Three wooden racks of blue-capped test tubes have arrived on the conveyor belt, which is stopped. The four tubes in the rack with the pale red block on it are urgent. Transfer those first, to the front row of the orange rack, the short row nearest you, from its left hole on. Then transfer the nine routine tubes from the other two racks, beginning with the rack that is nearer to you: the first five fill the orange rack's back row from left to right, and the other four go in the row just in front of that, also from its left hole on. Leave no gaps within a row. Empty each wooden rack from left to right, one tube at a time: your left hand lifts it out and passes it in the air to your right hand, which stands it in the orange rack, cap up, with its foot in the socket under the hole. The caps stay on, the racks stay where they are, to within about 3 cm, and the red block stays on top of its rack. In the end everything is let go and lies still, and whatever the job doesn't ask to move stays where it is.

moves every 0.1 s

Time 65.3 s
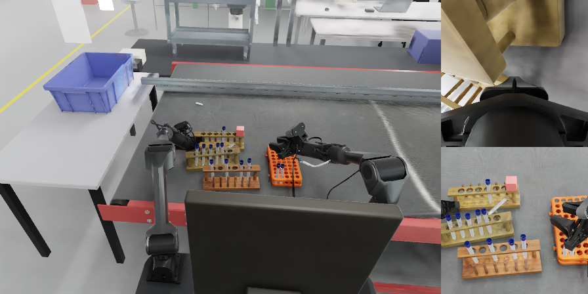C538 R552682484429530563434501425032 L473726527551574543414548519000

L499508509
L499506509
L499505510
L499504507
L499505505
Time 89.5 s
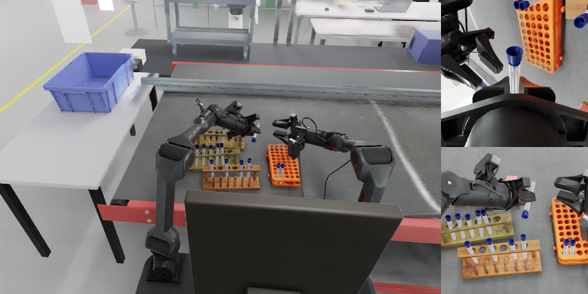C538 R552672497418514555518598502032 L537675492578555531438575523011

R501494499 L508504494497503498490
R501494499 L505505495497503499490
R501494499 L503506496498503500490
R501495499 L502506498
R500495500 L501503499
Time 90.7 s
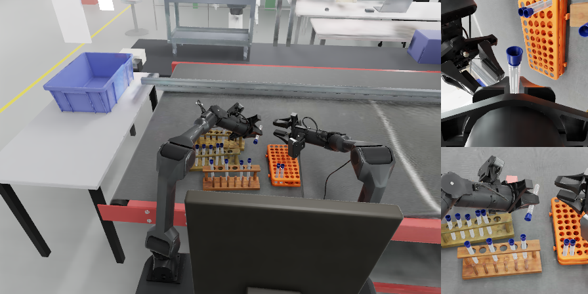C538 R553671497418512555516599503032 L538676490579554527440577523011

R482502501
R475504502499501499500
R471507504498502497500
R475509507498502497500
R479510509498502498500
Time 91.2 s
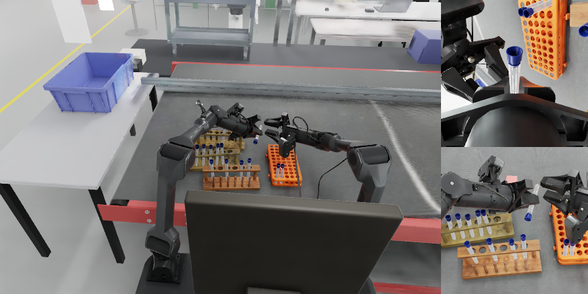C538 R543671497418512556517599503032 L538676490579554527440577523011

R482510509
R483509508
R489507505
R494505503
R497505502
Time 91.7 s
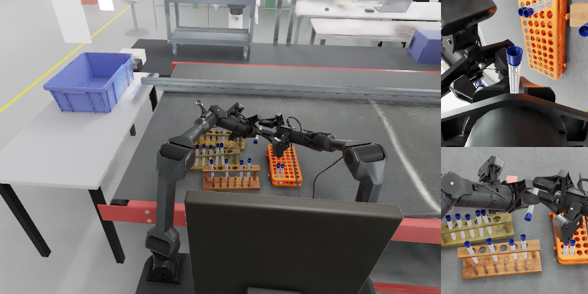C538 R539672499419513557516599501032 L538676490579554527440577523011

R497504502
R497504502500500498475
R497504501500500498475
R497504501500500498489
R497501499
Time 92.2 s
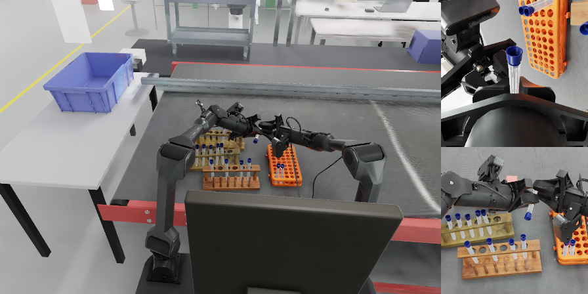C538 R539673499419514557518598501011 L538675491579554528440577523011

R498501499
R498501499
R498500499
hold
L501501499500500500526
L501501499500500500526
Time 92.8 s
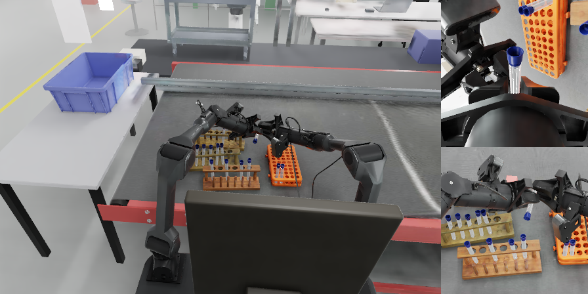C538 R538673499419514557518598501011 L538675490579554528440577523025

L500501499500500500518
R503501501 L498501501
R503501501 L498500502
R503500501 L498499502
R503500501 L498498502
R502501501 L490493500
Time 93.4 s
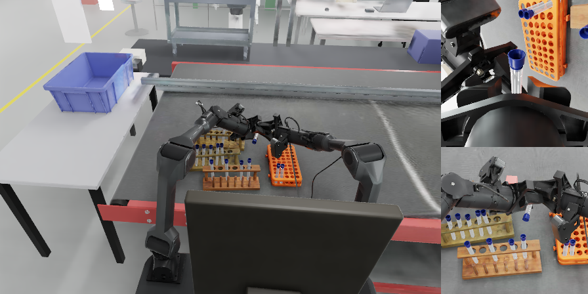C538 R538673499419515556519598501011 L539676490580554527440577523035

L482489498
L474483494502500501500
L469479491503502502500
L475483492508506504500
L482490495513509507500
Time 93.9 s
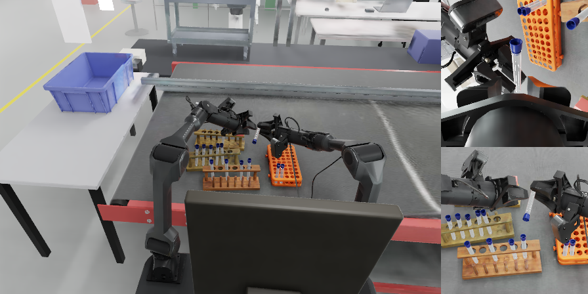C538 R538673499419515556519598501011 L529669488579554528440574529035

R501502500497501502490 L489497499516511509500
R501503500494502504490 L493499501517511509500
R501505499489503508504 L495498503518511509500
R501507499484505512500 L496498504518511508500
R501508498482506514500 L497498505518512508500
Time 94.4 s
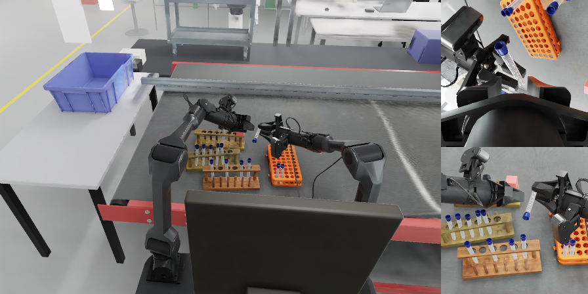C538 R539675499420514558511599490011 L527668488578555529439558554035

R501508498481507514500 L497499505518512509500
R500508498480506514500 L497501506518512509500
R499506497480506514500 L497504507518511509500
R498505496481506515500 L498505507517511509500
R498505495481506515500 L498505508517511509500
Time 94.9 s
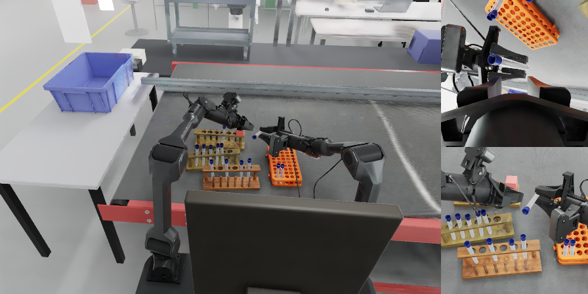C538 R540680500424516563490593464011 L527667489577556529446534577035

R498504494481505515500 L497504509517510509500
R498503494482505515500 L497504508518511508500
R497502494482505515500 L497504508517510508500
R497501494482505515500 L498503508517510508500
R497500494482505515500 L498503508513508507500
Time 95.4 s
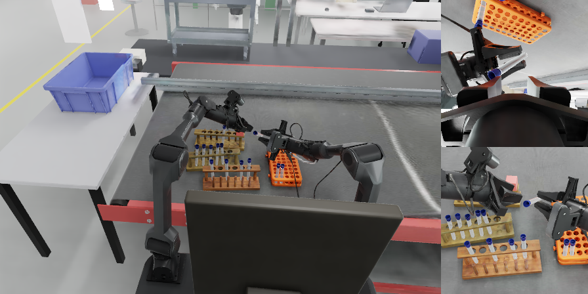C538 R541684499427519566469576443011 L527667490576557530458509590035

R497500493483505515500 L498503508511506505500
R497501493483504515500 L498504507506503503500
R497501493483504515500 L498504506503501502500
R496501493483504515500 L499504506
R496501492483504514500 L499504506
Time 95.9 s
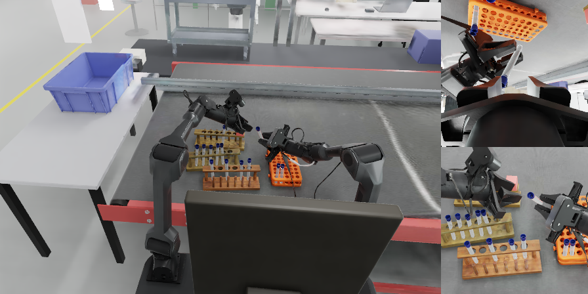C538 R542687499430523568449551431011 L526667490576557531462500593035

R496501492483504514500 L498504506
R496501492483504514500 L498504506
R495500492483504515500 L499503505
R495501493483504515500 L499501504
R495501493484504514500 L499499503
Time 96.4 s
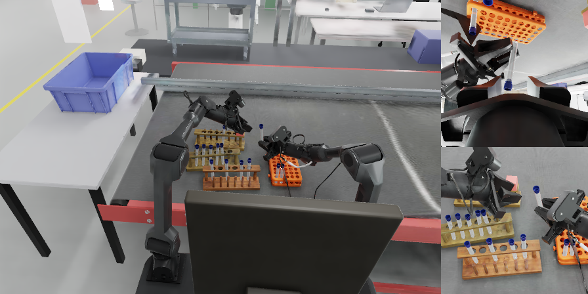C538 R542691498433527569435521427011 L526668491576558531462500593035

R496501492484504513500 L499499502
R496500492487502511500
R495499493490501509500
R494496493495499505500
R494495493
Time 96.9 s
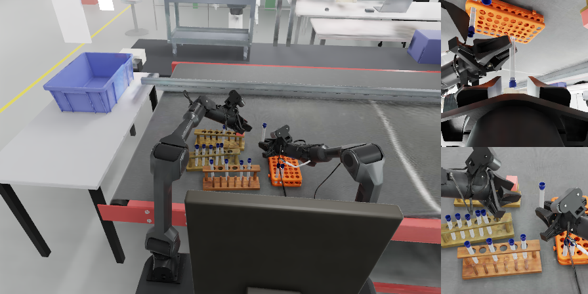C538 R543693497434530569428500431011 L526668492576557531462500592035

R494495493501497500500
R494494493502496499500
R494494493503496499500
R494495494502497499500
R496496496
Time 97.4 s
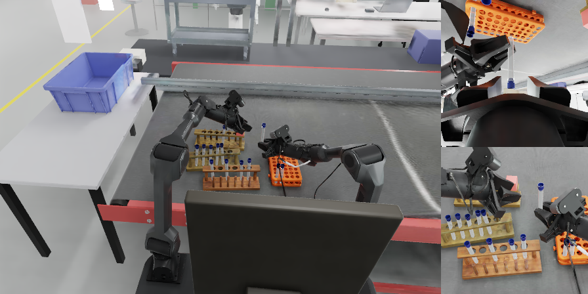C538 R542692496433530568429500430011 L526668492576557531462500592035

R497497498
hold
hold
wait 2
L510501503500499499500
L519502506501498499500
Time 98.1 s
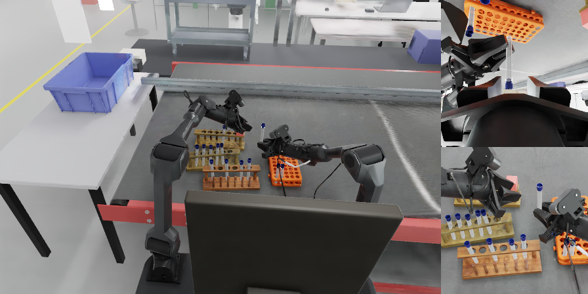C538 R541691496432530567430501429011 L527668493575557532461500592035

L528504507
L534505504
L532503503
L527500504
L522497505
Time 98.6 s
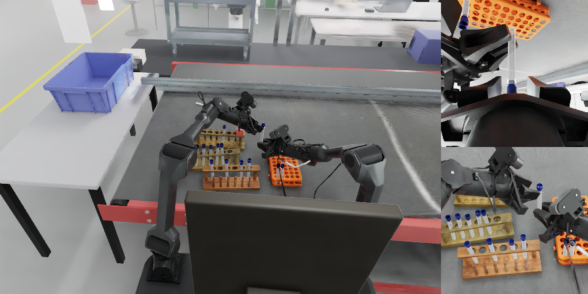C538 R541691496432530567430501429011 L538671495575557533460500592035

L519496505
L513496501501501500500
L507497496500502500500
L503496495
L503495495
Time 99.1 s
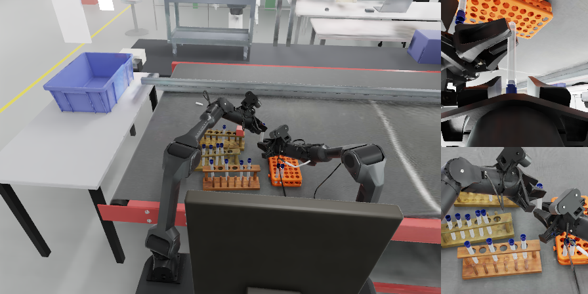C538 R541691496432530567430501429011 L541672497575557532460501592035

L503495495
L502495495
L502495495501501500474
L502495495501501500474
L502495495501501500487
